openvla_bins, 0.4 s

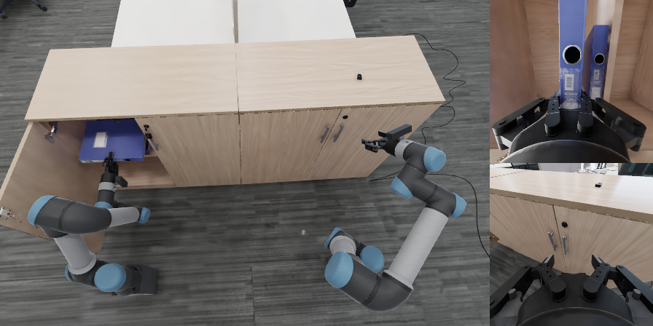R 543 -110 1174, -33 -35 87, 90 -38 19, 80. L -683 -33 1423, -5 -90 43, -1 44 90, 35. Camera 948, 0 -44 -90

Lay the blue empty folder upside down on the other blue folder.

128 128 128 128 128 128 241 126 121 152 128 128 128 0
